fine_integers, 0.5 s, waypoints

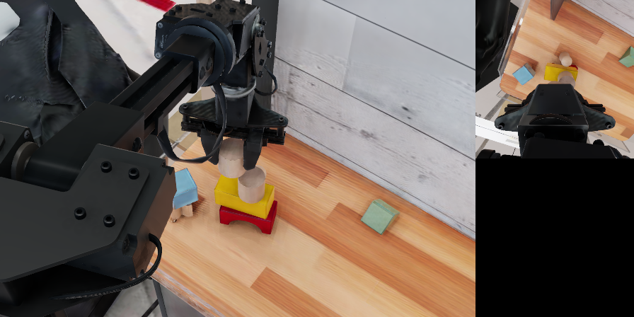R 282 86 132, -3 -1 -100, 42 -91 0, 28. Camera -16 -129 627, 48 34 -81, 57 -82 0
28190,8641,13158,30625,6764,-521,2834

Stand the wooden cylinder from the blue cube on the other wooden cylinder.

29183,6934,12454,30580,6673,-321,1762
